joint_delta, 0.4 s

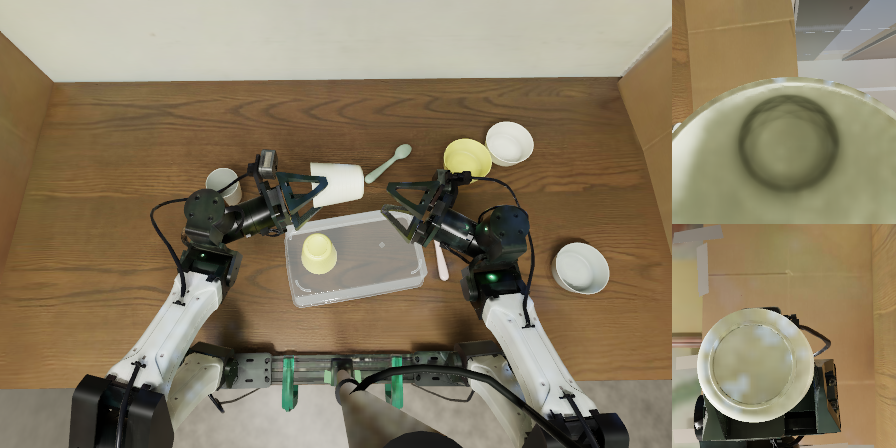R joints 6 59 28 31 -57 90, 281 -82 295, 46 89 -1, -2 0 -100, 86. L joints -14 69 36 37 56 -89, 291 36 313, 36 -93 1, -5 0 100, 75. Camera 33 15 910, 32 0 -95, -1 -100 0

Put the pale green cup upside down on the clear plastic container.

R499500499500498500501 L498511478505504487459
